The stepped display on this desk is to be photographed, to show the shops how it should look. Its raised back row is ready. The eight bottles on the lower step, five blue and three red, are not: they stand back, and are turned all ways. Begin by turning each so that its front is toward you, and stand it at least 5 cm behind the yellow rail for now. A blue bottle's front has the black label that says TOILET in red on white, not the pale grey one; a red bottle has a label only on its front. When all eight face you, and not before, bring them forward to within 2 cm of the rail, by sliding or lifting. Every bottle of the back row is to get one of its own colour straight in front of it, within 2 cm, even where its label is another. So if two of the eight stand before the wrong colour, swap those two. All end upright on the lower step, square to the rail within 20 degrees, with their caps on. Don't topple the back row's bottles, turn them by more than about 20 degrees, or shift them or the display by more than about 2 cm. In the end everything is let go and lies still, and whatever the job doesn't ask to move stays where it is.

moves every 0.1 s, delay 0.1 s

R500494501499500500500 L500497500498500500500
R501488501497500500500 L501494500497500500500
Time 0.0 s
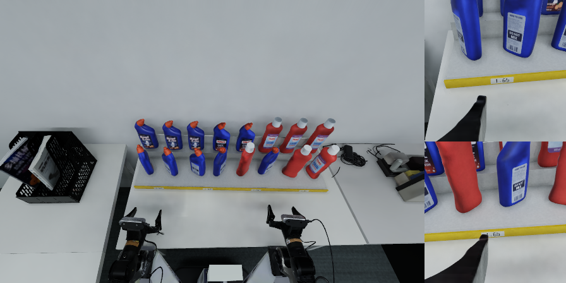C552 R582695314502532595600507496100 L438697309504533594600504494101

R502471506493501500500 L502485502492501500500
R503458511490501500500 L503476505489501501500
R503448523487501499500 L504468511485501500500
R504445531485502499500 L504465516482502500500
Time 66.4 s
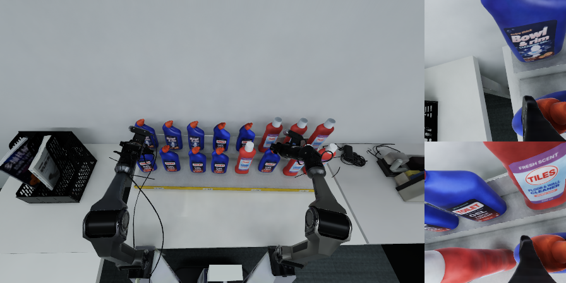C552 R583676380476572565591541488032 L416676379473571565591540494029

hold
hold
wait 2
R500502492499499501490 L499500497501501500490
R500504485 L499500494
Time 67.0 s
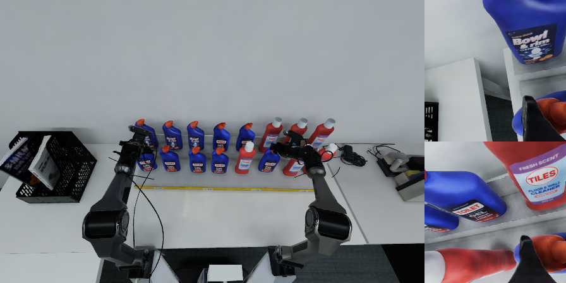C552 R583676380476572565591541489032 L416675379473570566591540495029

R493506470 L499501488501503500490
R487508458 L499504482500505500490
R477509455498500501490 L499507474499508500490
R468508459498500500490 L498508468498509500490
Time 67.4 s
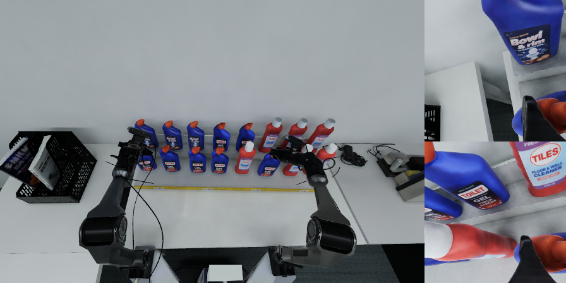C552 R580676371475571566591541490032 L417674376475568570591541492029

R454506471499499500490 L498508467498509500490
R445506481 L499507469498509500490
R447504493500500500490 L500507474499508499490
R453502501 L501507478498507499490
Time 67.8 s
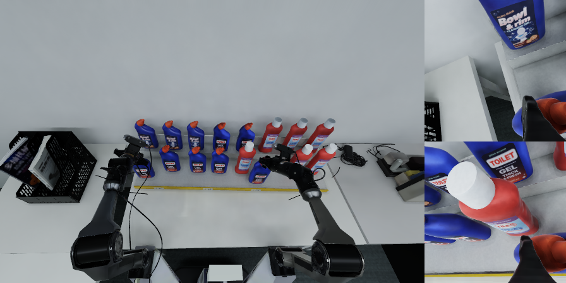C552 R563676361473571565591541493031 L416674365482568571589542482029

R468502504 L501507484499505498490
R480502506501501498490 L501507489498503498490
R491511505 L500513495
R497520504499500497490 L499518500499501499490
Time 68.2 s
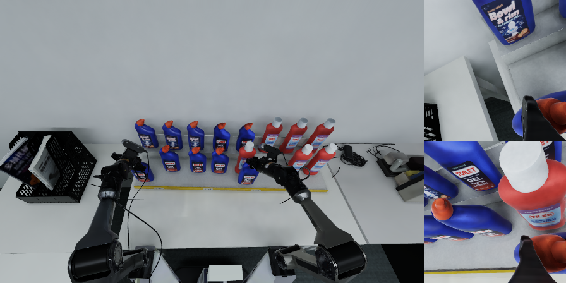C552 R552675359472571565591542493031 L417674361487568572588542477029

R500524503498501497490 L499522501
R501527502497500497490 L499523501498500498490
R502529499495500496504 L499526499495500497506
R504530498493500496500 L500530496492500497500
